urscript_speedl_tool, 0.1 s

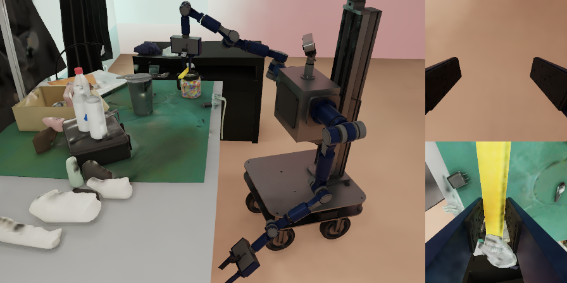R -137 717 1836, 0 100 0, -96 0 27, 24. L 58 1425 1077, -69 68 -23, -26 5 96, 86. Base. Head -26 20. Camera 911, 0 54 84, 100 0 0

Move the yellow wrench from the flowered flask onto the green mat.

speedl(in_tool([0.071, -0.026, 0.019, 0.05, -0.01, -0.09]), a=5) # right
rq_move(255) # right
speedl(in_tool([-0.017, -0.004, 0.005, 0.00, -0.01, -0.03]), a=5) # left
rq_move(0) # left
set_base([0.000, 0.000, 0.00])
set_head([0.00, 0.00])
